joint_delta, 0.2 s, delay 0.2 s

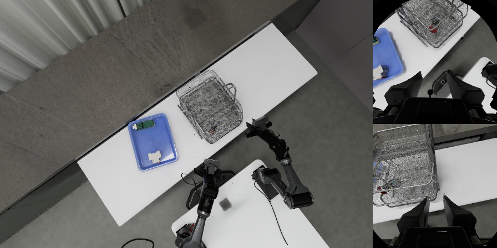R joints -25 64 -37 33 28 -38, 290 -371 171, 71 -6 -70, -15 -99 -7, 32. L joints -56 92 -79 4 53 -9, 238 -38 207, 32 -35 -88, -74 -67 -1, 56. Camera 320 49 1340, 15 -11 -98, -59 -81 0

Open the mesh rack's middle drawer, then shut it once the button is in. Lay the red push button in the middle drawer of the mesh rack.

R497503502502496511501 L500500500500500500499
